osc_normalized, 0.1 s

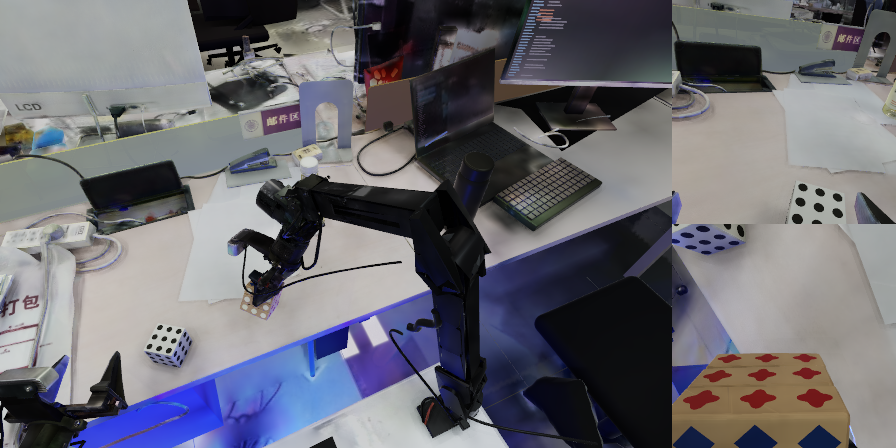R 305 -49 105, -11 56 -82, 67 -57 -48, 57. L 266 238 158, 90 -41 -10, -40 -90 15, 88. Camera -109 -6 750, 60 -28 -75, -41 -91 1

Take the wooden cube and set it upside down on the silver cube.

[0.004, 0.019, 0.022, 0.082, 0.056, -0.048, 0.64, 0.014, -0.052, 0.007, 0.001, -0.013, -0.089, -1.00]
